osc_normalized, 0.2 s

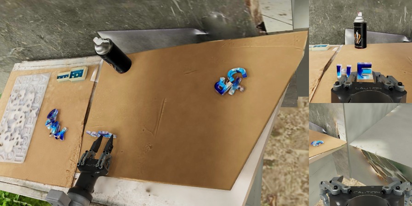R 296 -557 223, 70 41 -58, 51 -86 1, 101. L 332 332 26, 95 3 -30, 2 -100 -3, 37. Camera 175 -202 704, 33 47 -82, 18 -88 -44

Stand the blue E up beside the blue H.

[0.000, 0.000, 0.000, 0.000, 0.000, 0.000, -1.00, -0.001, -0.002, -0.004, 0.000, 0.000, 0.000, 0.48]
